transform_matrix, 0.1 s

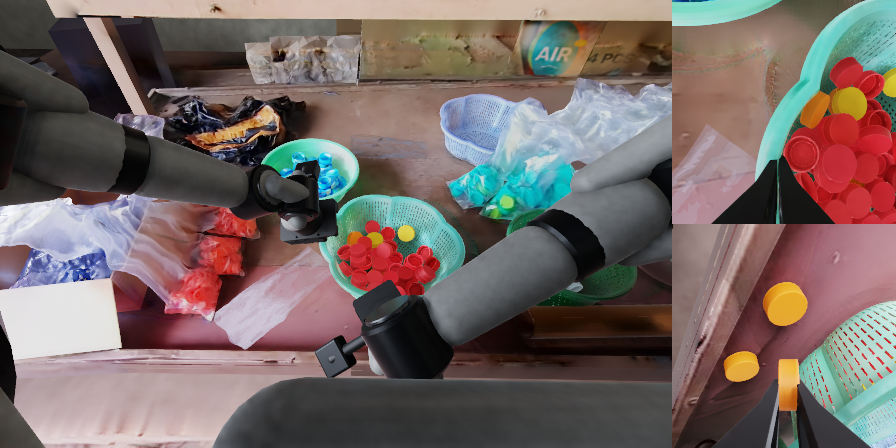R 317 -23 70, 44 -13 -89, 80 51 32, 10. L 501 87 86, 46 -31 -83, -11 -95 30, 1. Base. Camera 62 59 564, 69 1 -72, 2 -100 0
right matrix: -0.406 0.799 0.443 0.317 0.851 0.507 -0.134 -0.023 -0.332 0.322 -0.886 0.070; gripper: 0.010
left matrix: 0.882 -0.109 0.459 0.501 0.047 -0.948 -0.314 0.087 0.470 0.298 -0.831 0.086; gripper: 0.001
base: 0.000 0.000 0.000

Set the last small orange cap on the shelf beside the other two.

right matrix: -0.401 0.773 0.492 0.321 0.841 0.523 -0.137 -0.025 -0.364 0.358 -0.860 0.054; gripper: 0.005
left matrix: 0.881 -0.110 0.459 0.501 0.046 -0.948 -0.314 0.087 0.470 0.298 -0.831 0.086; gripper: 0.000
